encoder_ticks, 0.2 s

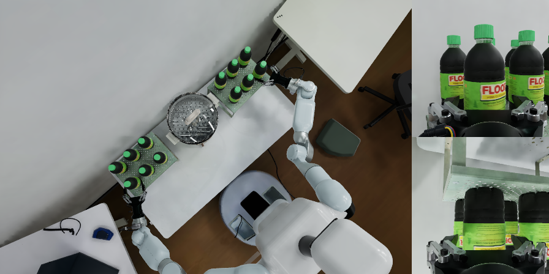R joints -25 71 86 52 151 -1 74, 670 -510 227, 92 35 -18, -35 94 0, 89. L joints -4 -36 90 -42 -121 -44 52, 669 431 226, 85 -53 -1, -53 -85 0, 90. Camera 461 86 1594, 9 -8 -99, -67 -74 0
1759,2856,3023,2635,3764,2035,2888,89,2007,1639,3067,1566,676,1545,2639,90

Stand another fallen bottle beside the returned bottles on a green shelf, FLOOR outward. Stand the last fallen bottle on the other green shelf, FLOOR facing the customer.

1758,2855,3021,2639,3762,2036,2888,90,2005,1640,3067,1566,675,1548,2640,90
